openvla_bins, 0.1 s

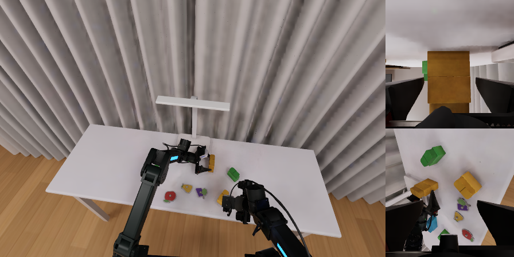R 202 296 822, -16 4 99, -9 99 -6, 80. L 98 197 1068, 93 30 22, 9 -76 64, 80. Camera 983, 1 -65 -76

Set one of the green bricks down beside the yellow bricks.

128 128 128 128 128 128 243 128 128 128 127 127 129 244
